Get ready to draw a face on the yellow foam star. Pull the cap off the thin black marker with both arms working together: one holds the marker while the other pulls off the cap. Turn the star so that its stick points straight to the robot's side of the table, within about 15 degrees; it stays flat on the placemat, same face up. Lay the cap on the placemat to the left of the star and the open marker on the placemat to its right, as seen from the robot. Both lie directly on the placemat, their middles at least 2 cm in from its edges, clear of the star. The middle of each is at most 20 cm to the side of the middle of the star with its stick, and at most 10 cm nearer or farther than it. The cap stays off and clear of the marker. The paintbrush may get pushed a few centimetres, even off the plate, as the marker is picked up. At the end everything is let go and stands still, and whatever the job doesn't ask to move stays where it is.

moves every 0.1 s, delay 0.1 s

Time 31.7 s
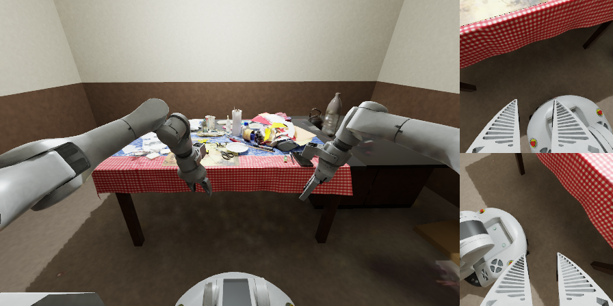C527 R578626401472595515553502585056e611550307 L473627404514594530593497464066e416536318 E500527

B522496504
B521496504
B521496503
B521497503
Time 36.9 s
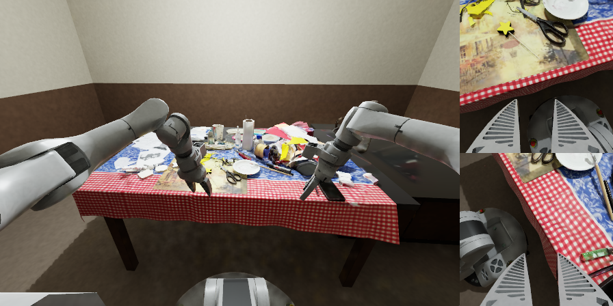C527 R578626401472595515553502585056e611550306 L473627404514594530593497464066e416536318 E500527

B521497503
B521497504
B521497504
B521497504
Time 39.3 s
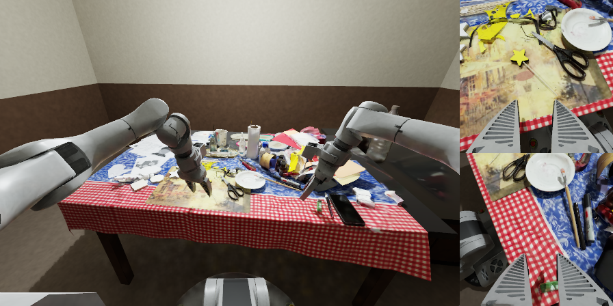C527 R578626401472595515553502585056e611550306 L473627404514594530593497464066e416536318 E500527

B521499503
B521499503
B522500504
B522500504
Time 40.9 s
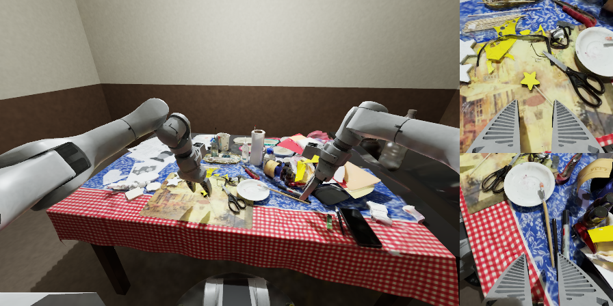C527 R578626401472595515553502585056e611550306 L473627404514594530593497464066e416536318 E500527

B521499504
B516499502
B512500501
B507501501
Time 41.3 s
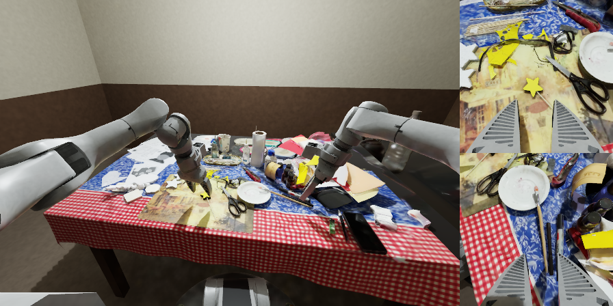C527 R578626401472595515553502585056e611550306 L473627404514594530593497464066e416536317 E500527

hold
hold
hold
hold
R496503508500500500460 L501501504500497500500
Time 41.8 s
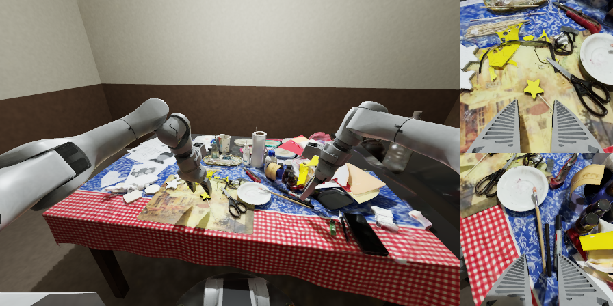C527 R578626401472595515553502585056e610550307 L473627404514594530593497464066e416536318 E500527

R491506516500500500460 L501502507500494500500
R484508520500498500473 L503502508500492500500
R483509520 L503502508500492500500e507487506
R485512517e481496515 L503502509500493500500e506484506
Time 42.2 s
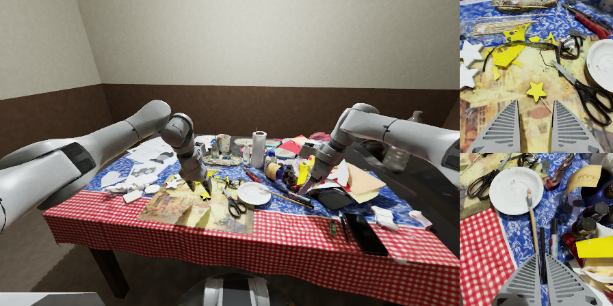C527 R576630408472595515553502585008e605550311 L473630406511595529596498472066e418535319 E500527

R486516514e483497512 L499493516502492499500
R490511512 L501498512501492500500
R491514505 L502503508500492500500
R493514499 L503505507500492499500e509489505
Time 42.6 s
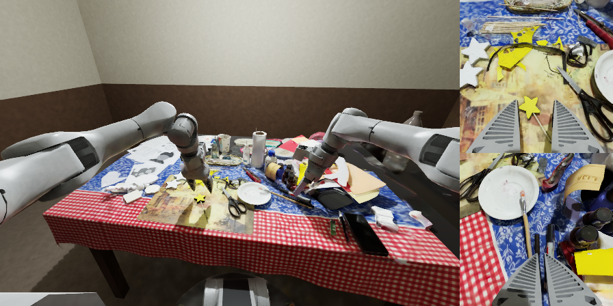C527 R574635412473595516553501585008e600550315 L473628411507594532599498484066e421532321 E500527

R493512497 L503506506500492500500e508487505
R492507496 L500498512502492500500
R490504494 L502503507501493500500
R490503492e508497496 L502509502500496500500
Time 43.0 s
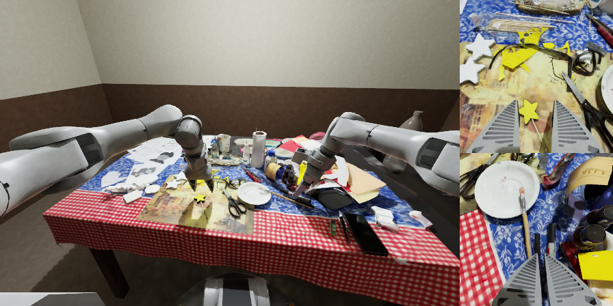C527 R572638411473595515552501585008e600551314 L473630414504594533600498495066e424530323 E500527

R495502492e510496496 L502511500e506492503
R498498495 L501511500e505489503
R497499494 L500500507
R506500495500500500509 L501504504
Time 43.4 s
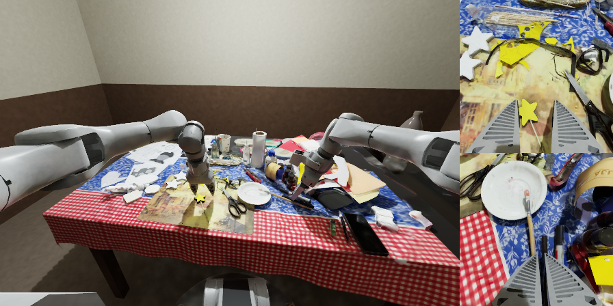C527 R570638408472595515552501585008e603550313 L474635414504594533600498496066e426529324 E500527

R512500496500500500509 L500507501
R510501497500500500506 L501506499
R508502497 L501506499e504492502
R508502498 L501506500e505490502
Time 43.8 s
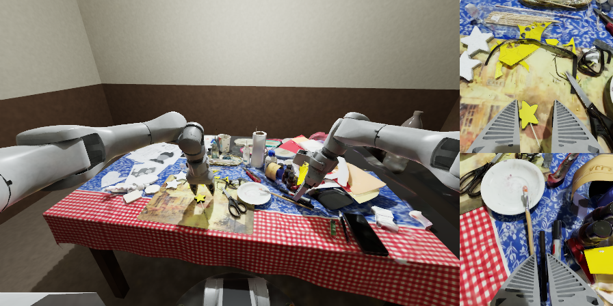C527 R574637408472595516552501585016e605550312 L473637413503595532600498496066e426529324 E500527

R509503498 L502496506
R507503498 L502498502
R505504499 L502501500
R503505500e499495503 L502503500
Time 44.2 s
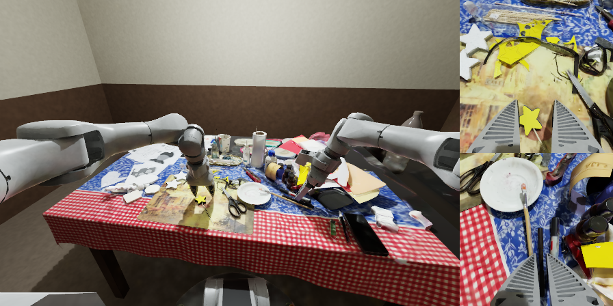C527 R576637408472595516552501585016e605550311 L473638414503594533600498496066e427526324 E500527

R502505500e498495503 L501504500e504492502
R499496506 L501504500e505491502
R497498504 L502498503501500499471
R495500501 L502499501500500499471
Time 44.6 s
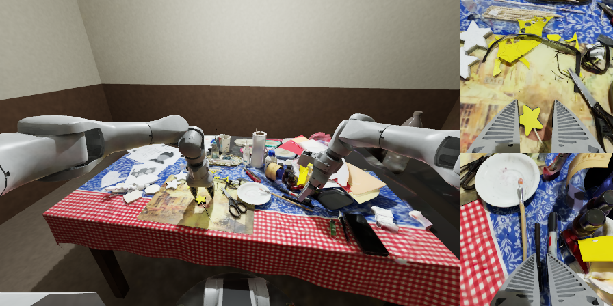C527 R579638409473595516553501585016e606549312 L473639414504594533600498496048e428525325 E500527

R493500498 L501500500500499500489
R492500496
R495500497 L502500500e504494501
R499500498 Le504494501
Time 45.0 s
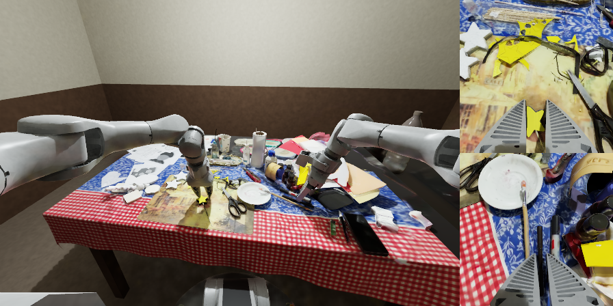C527 R577638408473595516552501585016e606549312 L473639414503594533600498497036e428524325 E500527

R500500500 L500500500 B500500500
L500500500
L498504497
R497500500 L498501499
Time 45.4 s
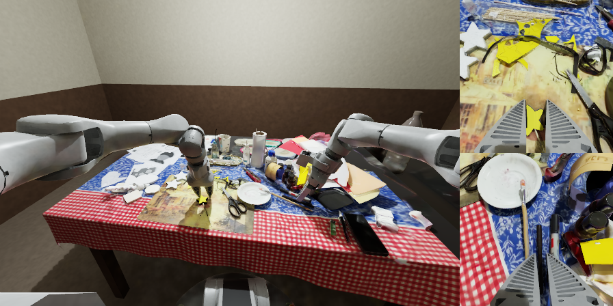C527 R577638408473595516552501585016e606549312 L474638413504594533600497496036e428524325 E500527

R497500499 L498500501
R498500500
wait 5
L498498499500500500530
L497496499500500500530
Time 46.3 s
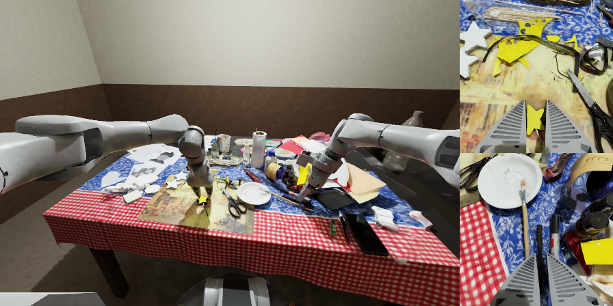C527 R577638408473595516552501585016e606549312 L473638413503594533600498497050e428524325 E500527

L496497494497500500515
L497498490495501500500
L498499490496501500500
L499500491497501500500e504488501
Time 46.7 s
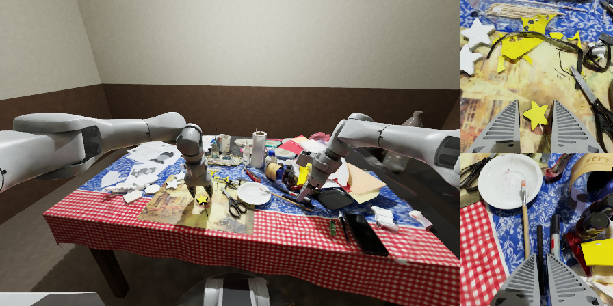C527 R577638408473595516552501585016e606549312 L471638411503595530600498497064e428523325 E500527

L498501491497501500500e505487502
L501494497498501500500
L501497495
L500500493497501500500
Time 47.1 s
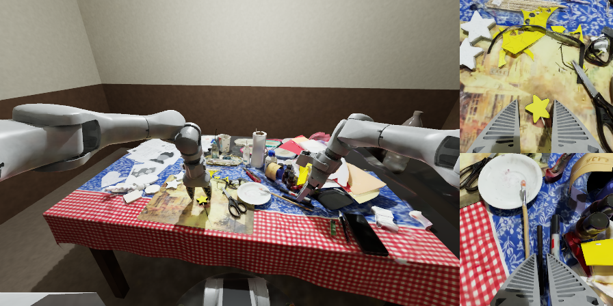C527 R577638408473595516552501585016e606549312 L471638409503596526600498497065e429520325 E500527

L499502495
L501502497
L502503497499501500472e504493501
L502503497499501500472e505492501
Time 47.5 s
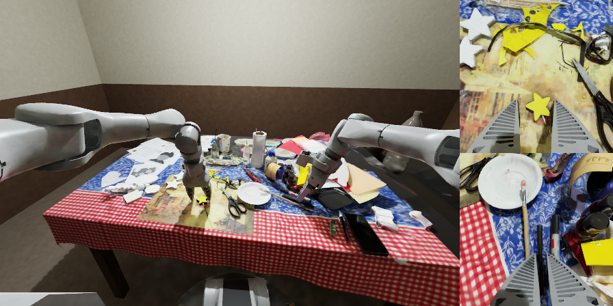C527 R577638408473595516552501585016e606549312 L470639407503597524600497496048e430520325 E500527

L501497502501500500489
L502498500
hold
hold
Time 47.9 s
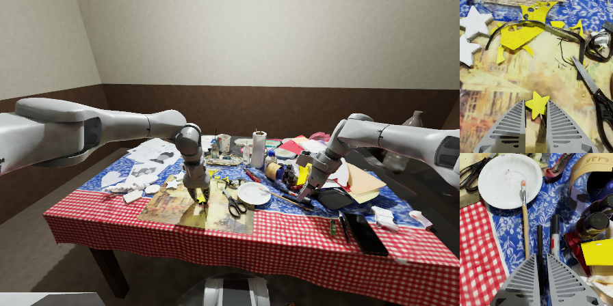C527 R577638408473595516552501585016e606549312 L471639407503597524600498496039e431518325 E500527

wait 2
R499502499500499500500 L498499500500506500500
R499504498 L496499501500512500500
R500506498 L494499500499514500500
R501508498 L494499499499514500500
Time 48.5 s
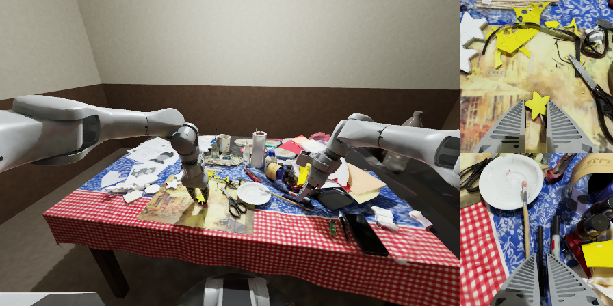C527 R576639408472595516551501586016e606549312 L469638408507597524599497483039e430517325 E500527

R501507499 L495499499500514500500
R501506499 L495500499500514500500
R501505499 L494500499499514500500
R501504499 L494500499499514501500
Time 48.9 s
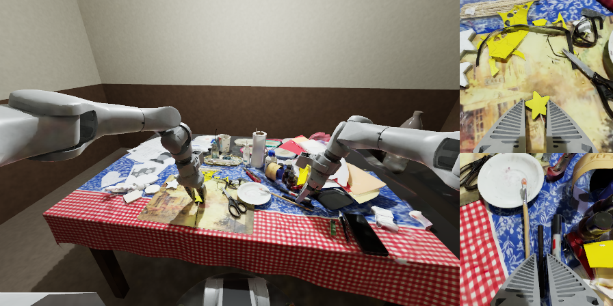C527 R577640408472595515551501586016e605549312 L467639408512597522593497463039e431515325 E500527

R500504499 L496499500499514501500
R501504499 L497500500499514500500
R501504499 L499499500500508500500
R501503499 L502498501
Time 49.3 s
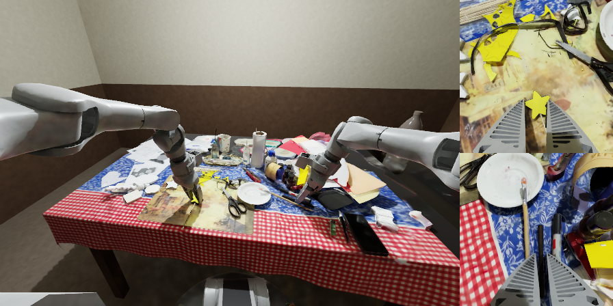C527 R577640408472595515551501586016e605550312 L464639408514597519586497449039e432514326 E500527

R500503499499499500495 L502499501501500500525
R501503499499499500495 L502499501500500499525
R502502499500500499494e502496500 L503499501500500499514
R502501499500500499495e503496500 L501500502
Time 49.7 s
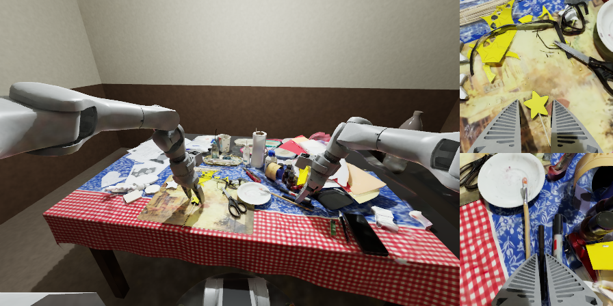C527 R576641407472595514551502586009e605550312 L464639408515597519586497448063e432513325 E500527

R500500500500500500495 L500500500
R500500500500500500495 L500500500
R500500500500500500495
R501500499500500500495
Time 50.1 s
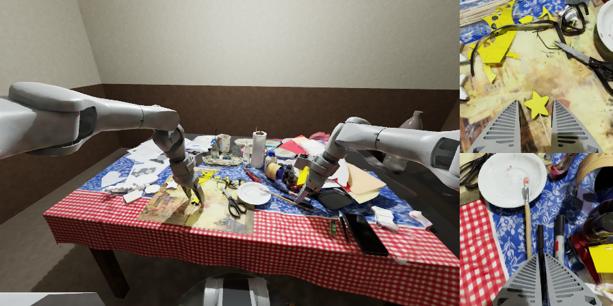C527 R575641407472595515550501586008e605549312 L465639408515597519585497448063e432513325 E500527

R502500499500500500506
R504501499
R506501499
R505501499
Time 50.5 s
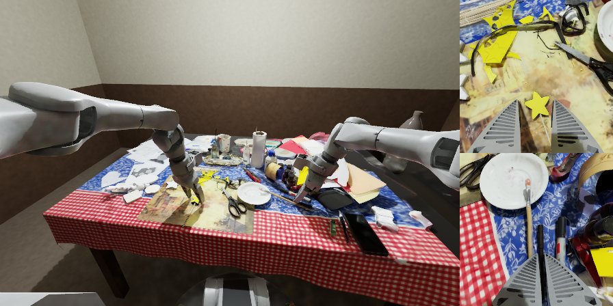C527 R575641407472595515550501587008e605549312 L464639408515597519585497448063e432513325 E500527

R504501499
R502500500
hold
hold
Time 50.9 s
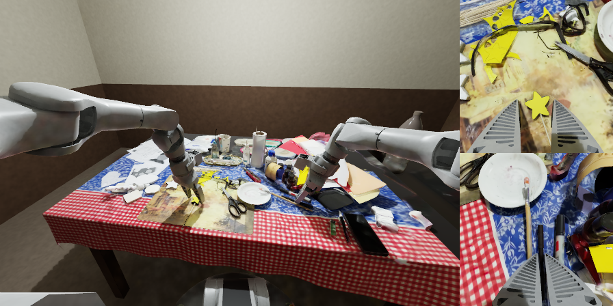C527 R575641407472595515550501586008e605549312 L464638408515597519585497448063e431513325 E500527

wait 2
R501492500 L500489500
R501484501 L500478500
R495473499500499501500 L500477498500506500500
R490467496501498501500 L501481497500512499500
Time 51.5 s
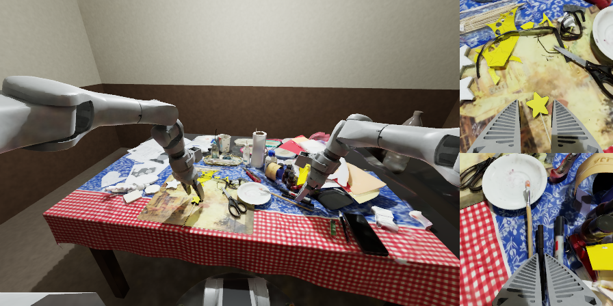C527 R575636406471595514550503587008e607547312 L465632408516597519583497445063e431510325 E500527

R492474497 L500488498500510499500
R484480493501498502500 L503487499501511499500
R475480488501498503500 L503486497501514498500
R479484491 L504487498501510498500
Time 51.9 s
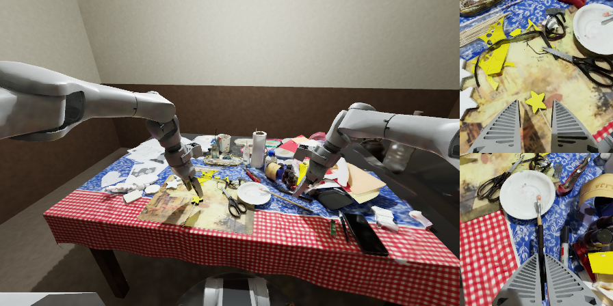C527 R568628402469594514547503588008e610544310 L465628406521597516572496430063e429505323 E500527

R479488490501498501500 L504488497501510499500
R472489487502497502500 L506488493500514499500
R476491490502498502500 L506489495500511498500
R477496488500498501500 L507490495501511498495
